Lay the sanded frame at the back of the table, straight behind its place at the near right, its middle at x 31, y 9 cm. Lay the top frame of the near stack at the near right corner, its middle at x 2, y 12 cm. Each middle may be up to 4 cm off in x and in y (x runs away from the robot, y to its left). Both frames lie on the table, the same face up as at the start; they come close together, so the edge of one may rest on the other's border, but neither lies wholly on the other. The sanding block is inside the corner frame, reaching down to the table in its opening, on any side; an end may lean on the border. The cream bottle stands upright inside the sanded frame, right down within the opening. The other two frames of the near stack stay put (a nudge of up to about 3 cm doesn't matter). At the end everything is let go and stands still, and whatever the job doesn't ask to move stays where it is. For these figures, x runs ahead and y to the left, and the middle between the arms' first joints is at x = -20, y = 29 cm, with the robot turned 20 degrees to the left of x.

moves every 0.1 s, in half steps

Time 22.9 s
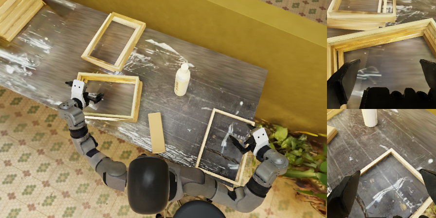C572 R572687290458558570586500551081e569679225 L418696335530561573593497465082e419688271

R518508502498512499467
R539516504498522499467
R574532505494544498480
R597544506492558498500e497502495
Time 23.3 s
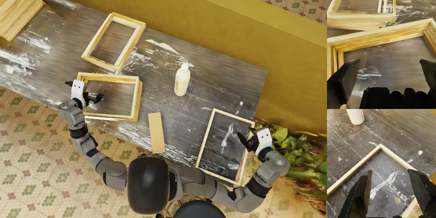C572 R581690291471560575594500535049e568681225 L418696335530561573593497465082e419688271

R592560494490566497500e494516485
R577568483492568499500
R551578466491568501500
R533584456489566501500
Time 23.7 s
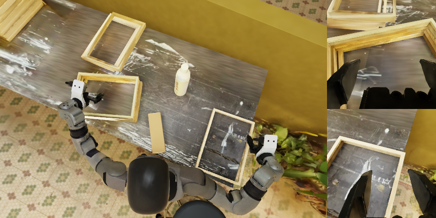C572 R596703287505563577600502492048e566687222 L418696335530561573593497465082e419688271

R517580453489556501500
R505568459490544499500
R500544473492528498500
R497528482494518498500
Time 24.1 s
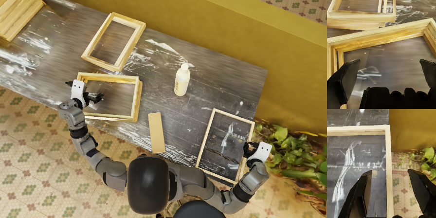C572 R598715280524567571594502466048e561698220 L418696335530561573593497465082e419688271

R499512491497508497500
R497504497
hold
hold
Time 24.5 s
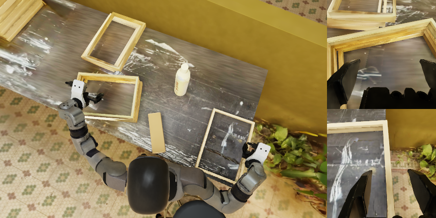C572 R597716279526567569593502463048e560699220 L418696335530561573593497465082e419688271

hold
hold
hold
hold
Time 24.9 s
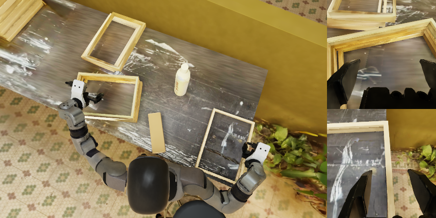C572 R597716279526567569593501464048e560699220 L418696335530561573593497465082e419688271

hold
hold
R501518498
R501538496
R503552497
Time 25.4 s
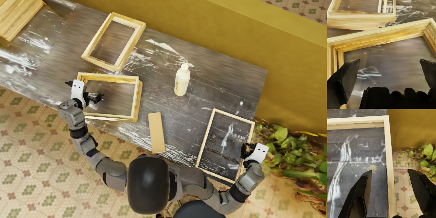C572 R597720279526567569593502464048e558701219 L418696335530561573593497465082e419688271

R504552499
R504542499498498499479
R504530501499498497479
R502516501498498499461
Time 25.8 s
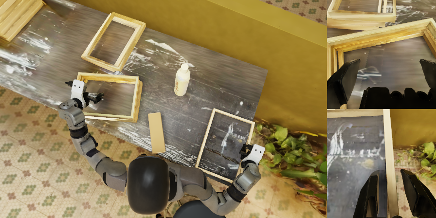C572 R597727279526567569593501464021e556703218 L418696335530561573593497465082e419688271

R502508501500500500471
R502502501500500500485
R502500501500500500490
R502500501500500500490
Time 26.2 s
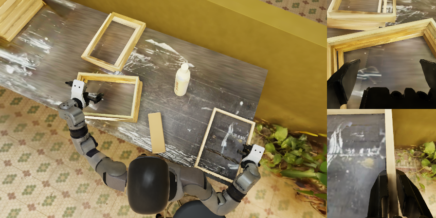C572 R597727279525567569593501464010e555703218 L418696335530561573593497465082e419688271

R502500501500500500490
R502488501
R502474501
R502462501
R499454502
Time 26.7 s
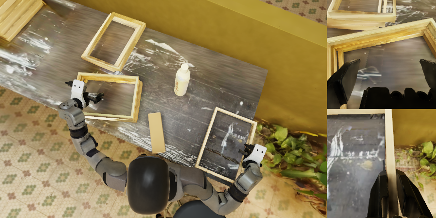C572 R598724278526568568593501463010e557702218 L418696335530561573593497465082e419688271

R497460503
R497468501
R497480501
R497488503
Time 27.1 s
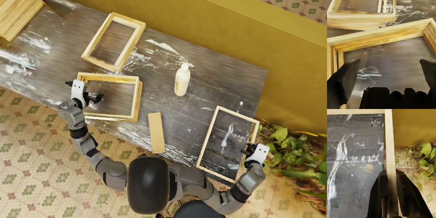C572 R598719278527568568593501463010e559700219 L418696335530561573593497465082e419688271

R497494503
R497494503
R499494504
R499494504
R499494504
R499494504
R499494504
R499494504
R499494504
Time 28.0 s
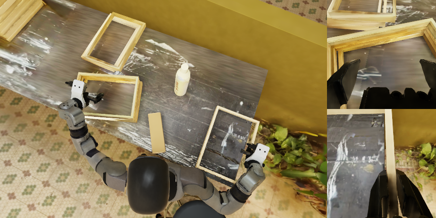C572 R598719278526568569593501463010e559700219 L418696335530561573593497465082e419688271

R499496502
hold
hold
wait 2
R503498522501506498490
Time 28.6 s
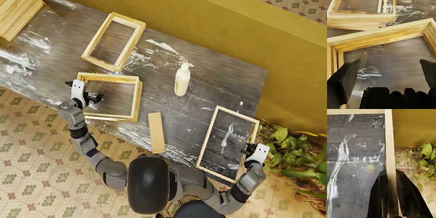C572 R598718279526567569593501464010e559700221 L418696335530561573593497465082e419688271

R505498544500514500490
R505500561498520499490
R505506563493524502490
R506510552491524501490
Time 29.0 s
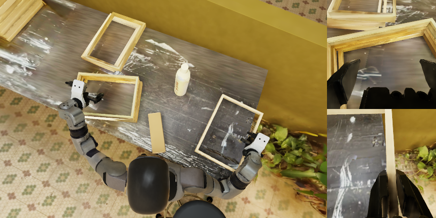C572 R600716290536566566588500452010e562703233 L418696335530561573593497465082e419688271

R499510548492518504490
R495514549494520504490
R496506556497522503490
R491504565499526504490
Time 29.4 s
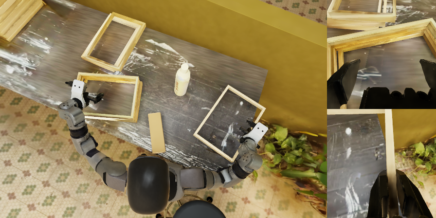C572 R601717299544567560580501440010e562704245 L418696335530561573593497465082e419688271

R492504569497532501490
R483506583496548501490
R480506592494562500490e451502619
R474500592492572499490e439488615
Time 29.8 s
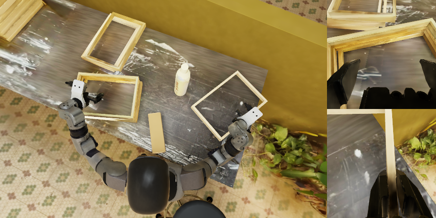C572 R598717314559568544558502419010e555705265 L418696335530561573593497465082e419688271

R469500587492578498490
R466508579493568496490
R474508567495558490490
R484520541495536490490
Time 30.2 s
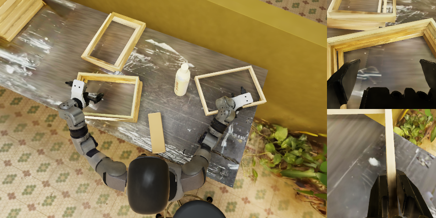C572 R594721326569571515522499402010e546700279 L418696335530561573593497465082e419688271

R487524527497518491490
R492520518501504492490
R491512522502498492490
R489506520502494492490e480504508
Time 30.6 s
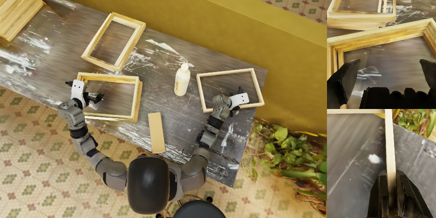C572 R594727326572569509515498401010e544700281 L418696335530561573593497465082e419688271

R489504515500494494490e480504508
R487498515501494496490
R487496515499494497490
R485494514499494497537
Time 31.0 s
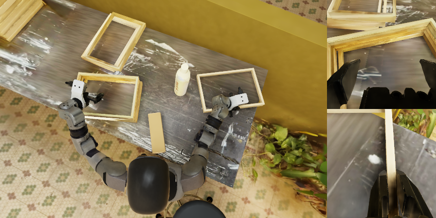C572 R594728326572568509514498401014e542700281 L418696335530561573593497465082e419688271

R485494514499492497537
R486488517499492496528
R487486519501492496508
R487486519501492496500
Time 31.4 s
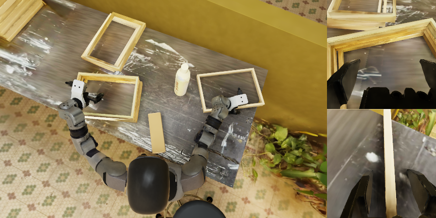C572 R594728326572569509514497401046e542701281 L418696335530561573593497465082e419688271

R487486519501492496500
R487486519501494496500
R487486519501494496500
R486486518501494496500
R486486518501492496500
R487484519501492496500
R486484518501492496500
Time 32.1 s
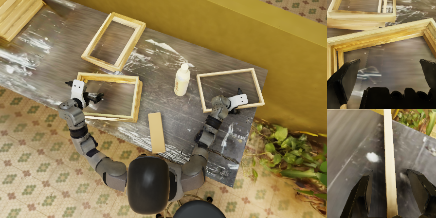C572 R594728326572569509514498401046e542701281 L418696335530561573593497465082e419688271

R486486518501492496500
R487484519501492496500
R487486519501494496500
R486464518501492496500
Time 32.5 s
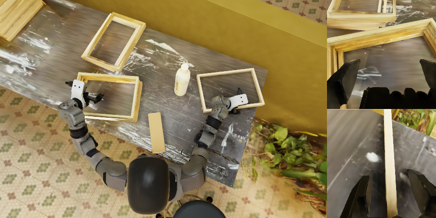C572 R594728326572569509514498401046e542701281 L418696335530561573593497465082e419688271

R487440519501492496500
R471412531502476492500
R460394539507462485500
R434404552509436480500
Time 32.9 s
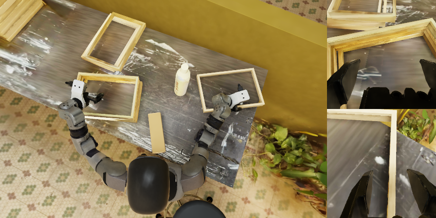C572 R591718329572567519526498404046e542700282 L418696335530561573593497465082e419688271

R414422562510420476500
R400434566513410475535e484524492
R395436564518406477535e495518490
R390442552520408477521
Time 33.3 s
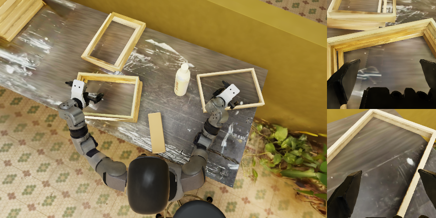C572 R578710337560557556568500427078e542704279 L418696335530561573593497465082e419688271

R390446542521408480500
R377450535524406485500
R372456525523406487500
R367460513527408490500
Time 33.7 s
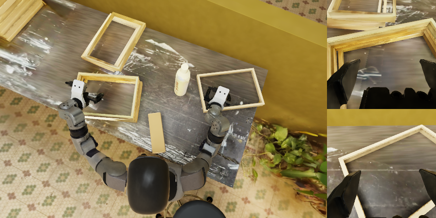C572 R561704342528545585595499469080e549706271 L418696335530561573593497465082e419688271

R366464504527408494500e558488445
R362468497527408500500e551486447
R363468493528408503500
R371474489525416506500
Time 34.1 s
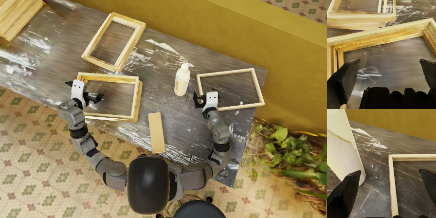C572 R540701341479533592598501521080e558705261 L418696335530561573593497465082e419688271

R393474486523428506500
R420478488517448506500
R446486493513464504500
R469492498508480502500
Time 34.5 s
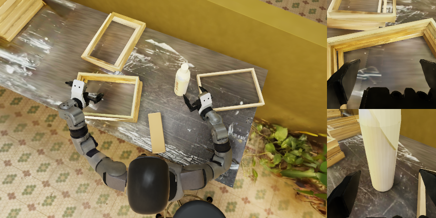C572 R527698338452523584587502550080e560704259 L418696335530561573593497465082e419688271

R485494501504490499500
R493494502
R493494502
R495494503
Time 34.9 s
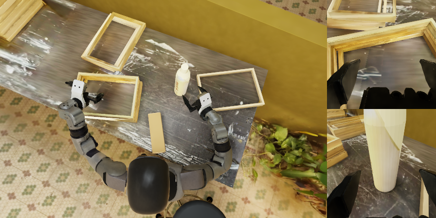C572 R527698338450523583586501552080e560704259 L418696335530561573593497465082e419688271

R495494503
R494494504
R494492504
R494494504
R493492502
R495492503
R495492503
R494492504
R482494517
R470496528
R457500549
R451504560
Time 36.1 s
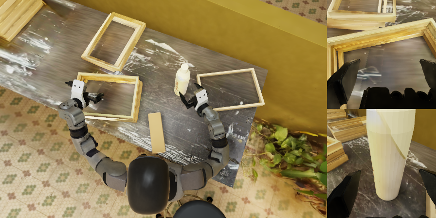C572 R522698343448522583585501553080e557704264 L418696335530561573593497465082e419688271

R455504561
R462506553
R474502540
R478498529
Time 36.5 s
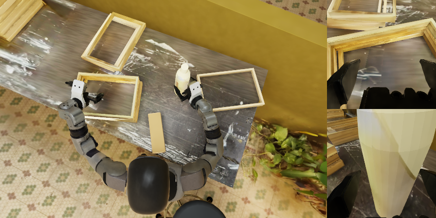C572 R517700351449524583586501552080e552703271 L418697335530561573593497465082e419688271

R482496515503500499460
R484490510504498501460
R485486506504498501460
R486486504504498499460
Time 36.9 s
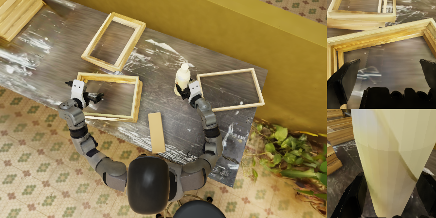C572 R517701352450524583586502551058e552703272 L418697335530561573593497465082e419688271

R486486504504498499460
R486486504504498499460
R486462504
R486438504
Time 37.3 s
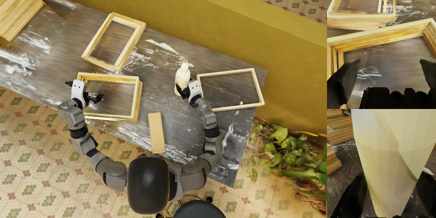C572 R517701352450526583586502551058e552702273 L418697335530561573593497465082e419688271

R487412502
R487386502510496503490
R487394502513496504490
R487418500511496504490
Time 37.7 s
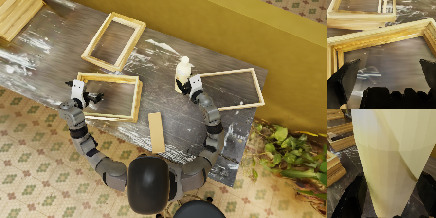C572 R516689353450527582586502552058e552696278 L418697335530561573593497465082e419688271

R489446501510498503490
R489454503510498501490
R489458503512498502490
R489460503512498502490
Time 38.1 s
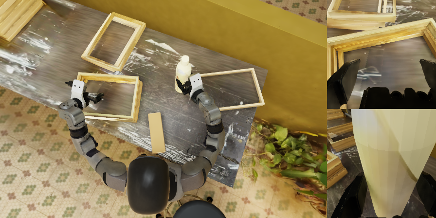C572 R516688352450528582586502551058e552695278 L418697335530561573593497465082e419688271

R489460503512498502490
R489460503512498502490
R489460503512498502490
R488458504512498502490
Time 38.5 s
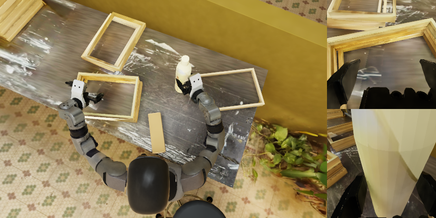C572 R517689352450528582586503551058e552695278 L418697335530561573593497465082e419688271

R488458504512496502490
R487458502514496502490
R489462503512498502490
R487460502514498502490
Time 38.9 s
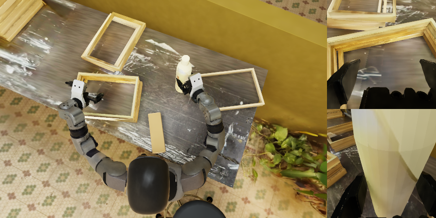C572 R517688353451528582586502551058e552695278 L418697335530561573593497465082e419688271

R487460502514498502490
R500500500500500500490
hold
R496490501
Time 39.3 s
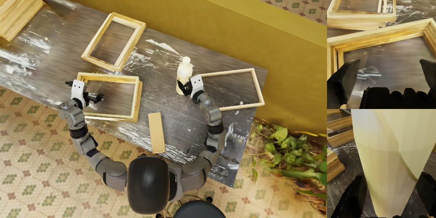C572 R518692352452532582587504549058e552696277 L418697335530561573593497465082e419688271

R491470503510498501490
R488466504510498501490
R488466504512498502490
R497474482516496501524
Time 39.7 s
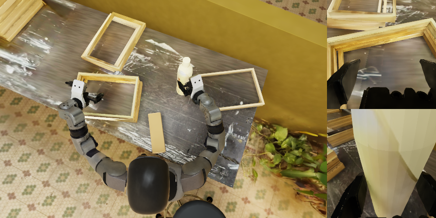C572 R519693352452533582587504549059e553697276 L418697335530561573593497465082e419688271

R506482462520494502524
R515484442526492504519
R516502432522492503500
R512492445522492503500
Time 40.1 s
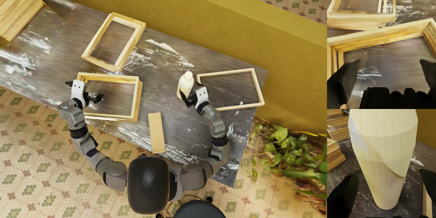C572 R524697342451525583586502551080e558702265 L418697335530561573593497465082e419688271

R502482461520494504500
R497474484516496503500
R496480494510498501500
R491482501506498500500
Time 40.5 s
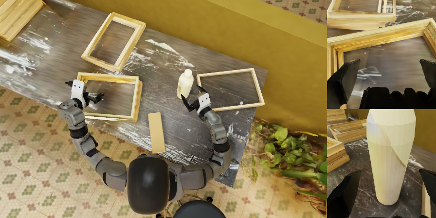C572 R525695338449520584585500552080e559704260 L418697335530561573593497465082e419688271

R493488502
R493488502
R493490502
R493490502
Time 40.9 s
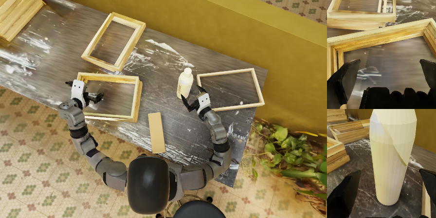C572 R525695338449519584585500552080e559704260 L418697335530561573593497465082e419688271

R493490502
R493490502
R493490502
R495490503
R496494501
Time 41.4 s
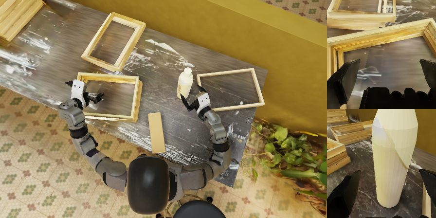C572 R524694338448518584585499553080e559704260 L418697335530561573593497465082e419688271

R497498501
hold
hold
hold
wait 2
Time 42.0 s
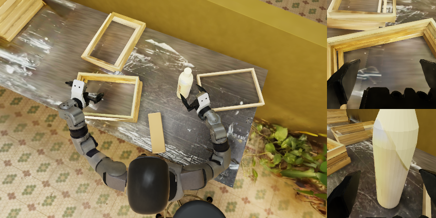C572 R524694338448518584585499553080e559704260 L418697335530561573593497465082e419688271

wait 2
R505504504
R509504505
R493504529
R473500550
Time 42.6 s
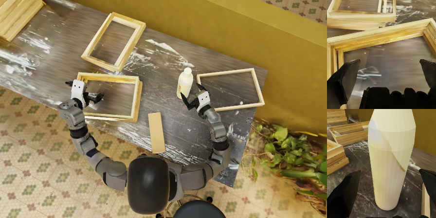C572 R523694341448518584585499553080e558704263 L418697335530561573593497465082e419688271

R467504556
R471514549
R482512534
R487508525
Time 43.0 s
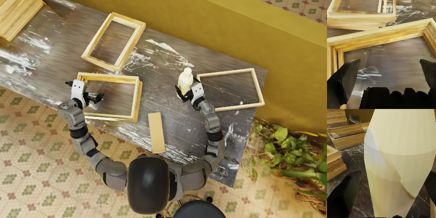C572 R518695349448518583585499553080e554703270 L418697335530561573593497465082e419688271

R494504513500500500460
R498500506502500501460
R499498502502500501460
R497496501502498501460
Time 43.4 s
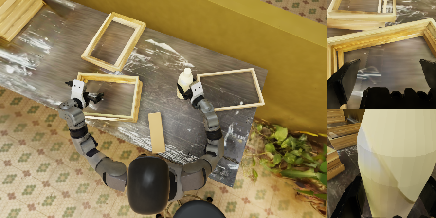C572 R518695350449519584585499552058e553703271 L418697335530561573593497465082e419688271

R497496501502500501460
R498498499503500499460
R498474499
R497450497
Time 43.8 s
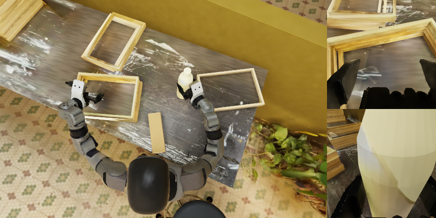C572 R518695350449521583585499553058e553702272 L418697335530561573593497465082e419688271

R497424495
R497396495508498502490
R499404496510498503490
R499430496507498504490
